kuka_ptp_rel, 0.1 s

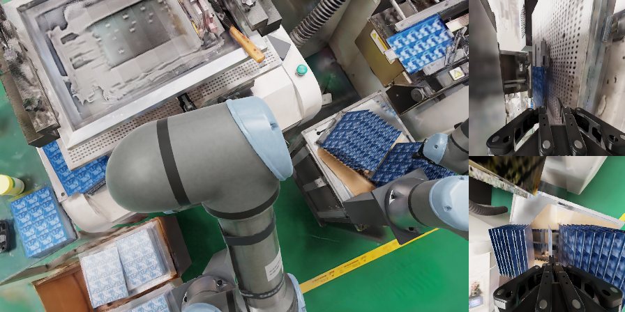R joints -145 -147 -153 24 109 7, 98 -523 -208, 21 27 -94, -86 -41 -31, 2. L joints -100 -133 -137 61 106 81, 547 151 40, 87 13 -47, -47 -6 -88, 27. Camera 183 153 858, 17 -8 -98, -42 -91 0

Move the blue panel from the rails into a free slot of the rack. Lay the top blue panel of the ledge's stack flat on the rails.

R: PTP_REL {A1 -0.08, A2 0.13, A3 0.00, A4 -0.16, A5 -0.01, A6 -0.08}
R: GRIP(0.2)
L: GRIP(26.2)
